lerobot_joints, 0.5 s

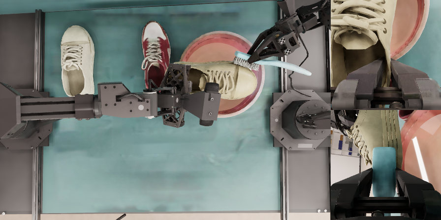R joints -77 -4 42 67 93 -60, 166 -237 205, -50 82 -29, 40 -7 -91, 31. L joints 3 19 -12 14 56 7, 78 -73 189, 21 -44 -87, -96 9 -28, 3. Camera 4 -9 854, 3 0 -100, 0 -100 0
{"right_j1.pos": -76.6, "right_j2.pos": -4.2, "right_j3.pos": 42.1, "right_j4.pos": 67.0, "right_j5.pos": 93.0, "right_j6.pos": -59.6, "right_grip.pos": 44, "left_j1.pos": 3.1, "left_j2.pos": 19.0, "left_j3.pos": -12.3, "left_j4.pos": 14.0, "left_j5.pos": 56.3, "left_j6.pos": 7.3, "left_grip.pos": 5}

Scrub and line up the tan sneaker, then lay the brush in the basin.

{"right_j1.pos": -78.6, "right_j2.pos": -2.9, "right_j3.pos": 39.3, "right_j4.pos": 65.4, "right_j5.pos": 95.7, "right_j6.pos": -58.5, "right_grip.pos": 0, "left_j1.pos": 3.2, "left_j2.pos": 18.9, "left_j3.pos": -12.3, "left_j4.pos": 13.9, "left_j5.pos": 56.2, "left_j6.pos": 7.0, "left_grip.pos": 0}
